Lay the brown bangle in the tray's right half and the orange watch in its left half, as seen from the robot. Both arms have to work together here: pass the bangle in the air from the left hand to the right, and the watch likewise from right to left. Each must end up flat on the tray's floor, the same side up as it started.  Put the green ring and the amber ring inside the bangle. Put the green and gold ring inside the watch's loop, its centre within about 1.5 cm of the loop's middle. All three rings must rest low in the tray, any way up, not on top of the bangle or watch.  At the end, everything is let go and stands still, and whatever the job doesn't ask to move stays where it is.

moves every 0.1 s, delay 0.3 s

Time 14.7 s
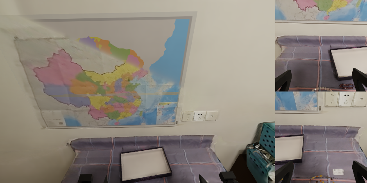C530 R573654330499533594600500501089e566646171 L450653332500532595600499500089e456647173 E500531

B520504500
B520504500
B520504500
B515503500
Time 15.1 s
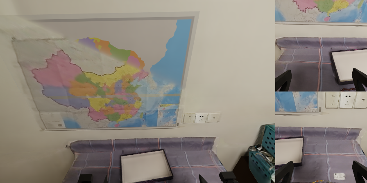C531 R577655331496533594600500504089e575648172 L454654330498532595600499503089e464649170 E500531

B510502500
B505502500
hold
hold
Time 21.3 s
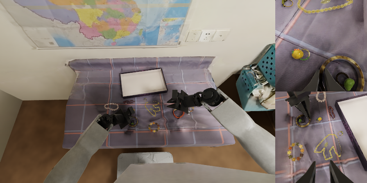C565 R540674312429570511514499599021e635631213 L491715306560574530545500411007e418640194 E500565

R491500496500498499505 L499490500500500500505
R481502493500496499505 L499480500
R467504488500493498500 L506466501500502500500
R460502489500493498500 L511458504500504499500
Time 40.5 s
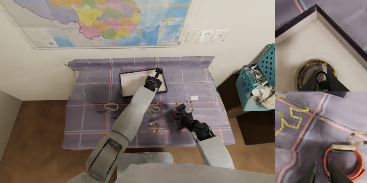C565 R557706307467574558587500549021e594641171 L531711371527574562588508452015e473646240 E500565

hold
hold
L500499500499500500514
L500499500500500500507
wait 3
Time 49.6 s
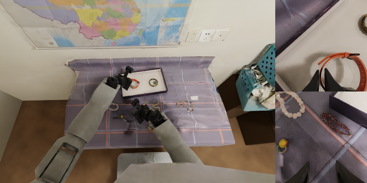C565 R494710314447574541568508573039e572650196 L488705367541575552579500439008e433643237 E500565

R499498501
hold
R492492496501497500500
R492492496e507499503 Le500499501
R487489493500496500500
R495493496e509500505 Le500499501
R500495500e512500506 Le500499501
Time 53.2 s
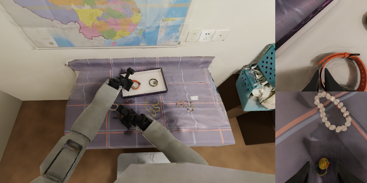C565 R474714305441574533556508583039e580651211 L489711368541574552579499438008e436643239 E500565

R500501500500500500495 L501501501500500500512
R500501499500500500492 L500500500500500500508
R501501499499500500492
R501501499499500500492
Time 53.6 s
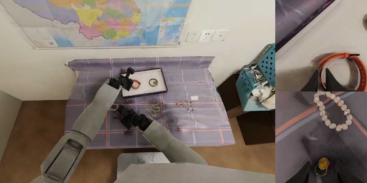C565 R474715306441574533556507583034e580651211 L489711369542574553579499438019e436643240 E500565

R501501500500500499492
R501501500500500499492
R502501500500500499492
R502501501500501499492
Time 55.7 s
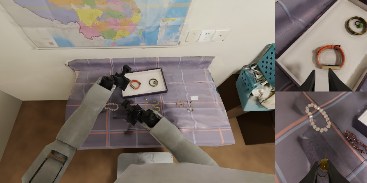C565 R487700313444574537562507579015e587650210 L482691357547572551573500432019e420639228 E500565

R536491551500509501500 L473484468501506500500
R536491551500509501500 L486492482500503500500
R536491550501509501500 L496496493
R533491550501509502500 L501498499
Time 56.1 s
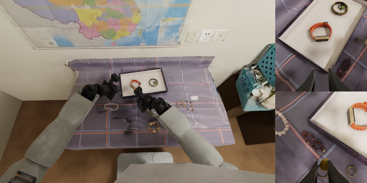C565 R502700333450574544572507570015e587650217 L469685340553571546566500425019e404633216 E500565

R534490551500509502500 L501497500
R530495550500508502500 L501497500
R526499549501508502500 L501497500
R512508535501505502500 L501497500
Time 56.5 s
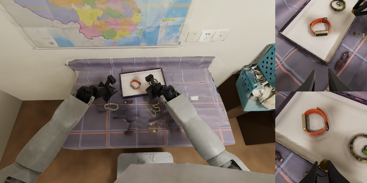C565 R518700352457575550580507559015e586649226 L468685339553571546565500424019e401631213 E500565

R498515521 L501498500
R491512510
R490508504
R491505503
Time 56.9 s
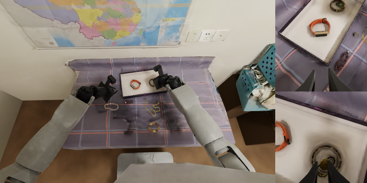C565 R527703368461574555585506552015e584648236 L468684339553571546565500424019e401631213 E500565

R492503504
R492502505
R492502504
R492500503
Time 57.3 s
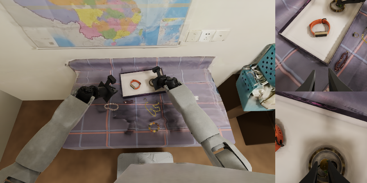C565 R526709369461575554585507552015e581648238 L468684339554571546565500424019e401631213 E500565

R493496501
R494494501
R495494501
R495494501
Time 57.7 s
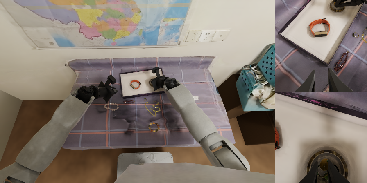C565 R525711369461575554585507552015e580647239 L468684339554571546565500424019e401631213 E500565

R495493501
R496495501
R497496501
R498498501
R499498500
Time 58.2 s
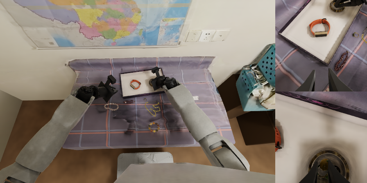C565 R524711369460574554585508552015e580647239 L468684339554571546565500424019e401631213 E500565

hold
hold
hold
hold
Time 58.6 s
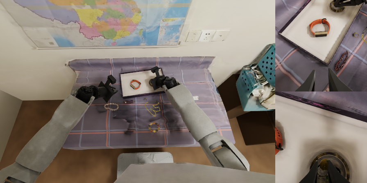C565 R524710370460574554585508552015e580647240 L468684339554571546565500424019e401631213 E500565

R499500499
R498500498
R498500497
R498499497
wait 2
R501502498
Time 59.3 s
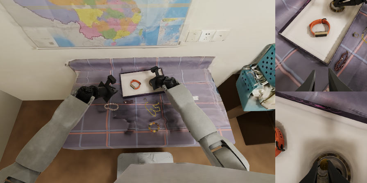C565 R523709370459573554585508553015e580647240 L468684339554571546565500424019e401631213 E500565

R500501498
hold
hold
hold
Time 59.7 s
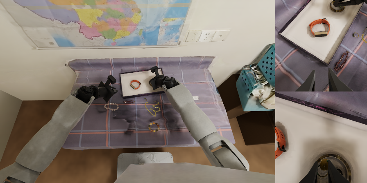C565 R523709369459573554585508553015e580647239 L468684339554571546565500424019e401631213 E500565

hold
R500499501500500499514
R500499501500500500507
hold
hold
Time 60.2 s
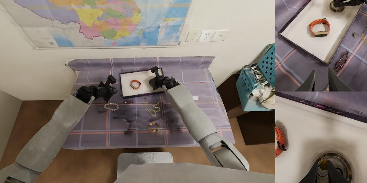C565 R523710369459574554585508553021e580647239 L468684339554571546565500424019e401631213 E500565

hold
hold
hold
R503488496
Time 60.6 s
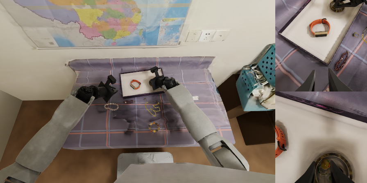C565 R523710369459574554585508553022e580648238 L468684339554571546565500424019e401631213 E500565

R505477493
R504466479501497500516
R507465467500496499516
R500479449499491499510
R491493438499487500500
R487504435499485499500
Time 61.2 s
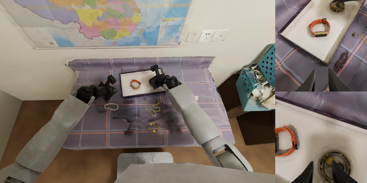C565 R523697363458573554583507556036e585648233 L468684339554571546565500424019e401631213 E500565

R488508438499485499500
R491513461500491499500
R495518480500496499500
R495517494
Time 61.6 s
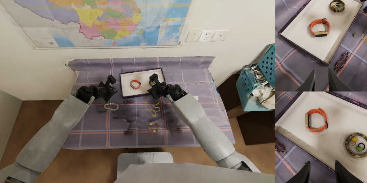C565 R517697337447574542569509572037e596648221 L468684339554571546565500424019e401631213 E500565

R494512500
R496509503
R497508505
R497508505
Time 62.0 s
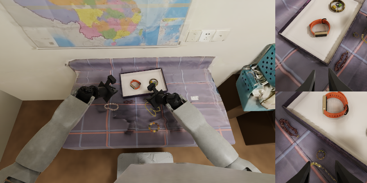C565 R516702333447574541568509573037e599648218 L468684339554571546565500424019e401631213 E500565

R496509504
R497505503
R499501502
R500498502
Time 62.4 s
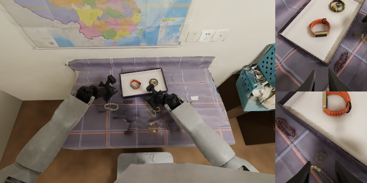C565 R515707335447574541568509573037e597648219 L468684339554571546565500424019e401631213 E500565

R500498502
R501498502
R500498502
hold
hold
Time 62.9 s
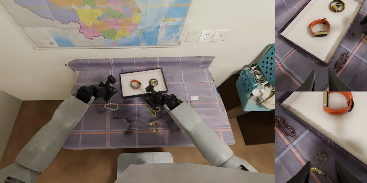C565 R515707335447574541568508573037e596648219 L468684339554571546565500424019e401631213 E500565

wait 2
R497507500
R494514500
R493517500
R493515501
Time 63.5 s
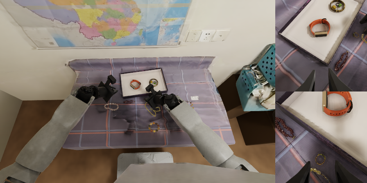C565 R514708336447574542568508573037e595648220 L468684339554571546565500424019e401631213 E500565

R496509503
R498504503
R499502501
R498502501
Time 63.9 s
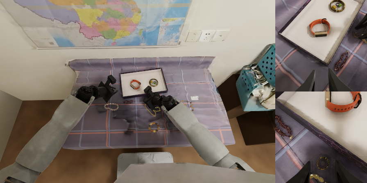C565 R512714336447574541568508573037e593649221 L468684339554571546565500424019e401631213 E500565

R498503501
R498503500
R499502500500500500495
R499501499500500500495
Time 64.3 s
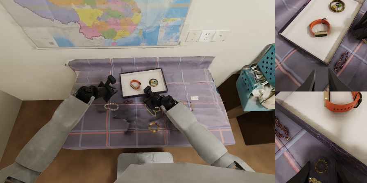C565 R512715336447574541568508573037e592649221 L468684339554571546565500424019e401631213 E500565

R500501499499500500492
R499501498499500500492
R500501499499500500492
R501501500500500500492
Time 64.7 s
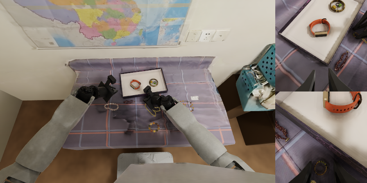C565 R512715337447574542568508573031e592649222 L468684339554571546565500424019e401631213 E500565

R501501500500500499492
R502501500500500499492
R502500500500501499492
R502501500500501499493
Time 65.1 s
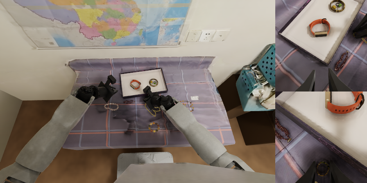C565 R511714336446573541567508573017e592649222 L468684339554571546565500424019e401631213 E500565

R502500500500500499495
R501500500500500500506
hold
hold
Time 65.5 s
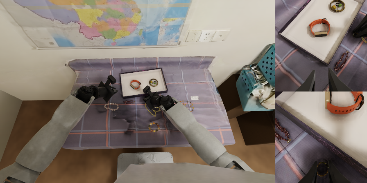C565 R511714337446573542568508573017e592649222 L468684339554571546565500424019e401631213 E500565

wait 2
R504487497
R508474494
R504458502500499501500
R498450513500498501500
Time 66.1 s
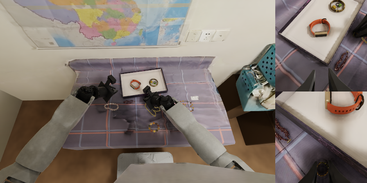C565 R511714336447574542568508573017e593649222 L468684339554571546565500424019e401631213 E500565

R481461537501496502500
R466472558502494503500
R459485567502494502500e467491570
R454491565501493502500e461487571
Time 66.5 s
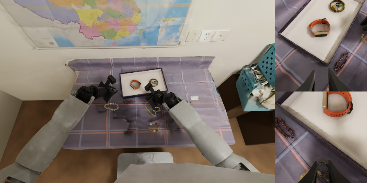C565 R513702339448576540567507574017e594648226 L468684339554571546565500424019e401631213 E500565

R461502552501495502500e463488556
R468511539501497502500e466489542
R479509520
R486504504
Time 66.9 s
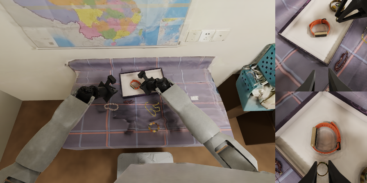C565 R501703359445575537562507578017e585646243 L468684339554571546565500424019e401631213 E500565

R492506499
R494506501
R492505502
R490502503
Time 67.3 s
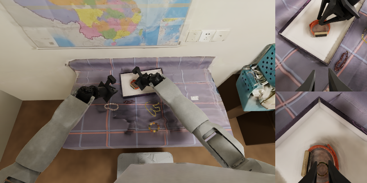C565 R496708364445575537562507578017e577644251 L468684339554571546565500424019e401631213 E500565

R490497503
R492495501
R494494500
R495494500
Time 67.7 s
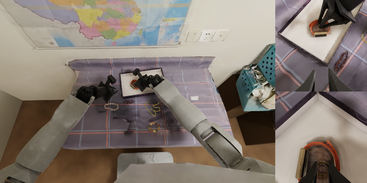C565 R495711365445575537562507578017e576643252 L468684339554571546565500424019e401631213 E500565

R495494500
R495494500
R496495500
R497496500
R498497500
R499498500
R499498500
hold
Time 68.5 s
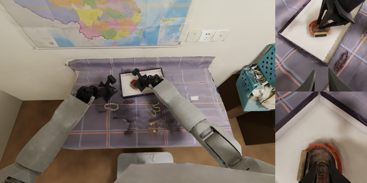C565 R495711365444574537562507578017e575643252 L468684339554571546565500424019e401631213 E500565

hold
hold
R500499500500500500514
R500499500500500500507
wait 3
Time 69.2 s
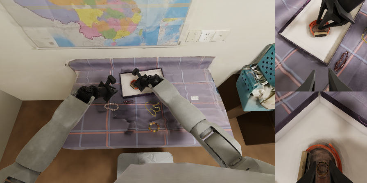C565 R495711365444574537561507579026e575643252 L468684339554571546565500424019e401631213 E500565

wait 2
R504487498
R508475495
R522464491
R539463488501500499500
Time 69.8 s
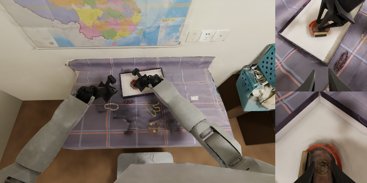C565 R494709365444574537561507579024e577643251 L468684339554571546565500424019e401631213 E500565

R560475486501498499500
R571485486502497499500
R578492487502497498500
R578492487503497498500
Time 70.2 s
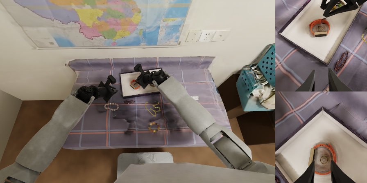C565 R506692361441572536558507581024e592643246 L468684339554571546565500424019e401631213 E500565

R574490486503496498500
R572489486502496498500
R569490487502497498500
R566491488502497499500
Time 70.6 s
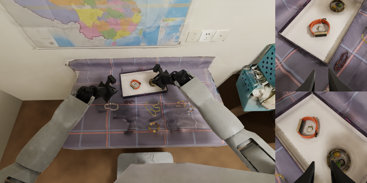C565 R533688357439571536553503584024e613638240 L468684339554571546565500424019e401631213 E500565

R551494489502497499500
R539497490
R520498494
R506500496
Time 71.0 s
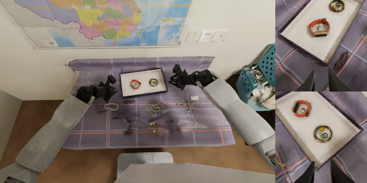C565 R554684354439571535550500587024e626633236 L468684339554571546565500424019e401631213 E500565

R501501498
R500501498
R500501498
R500501498
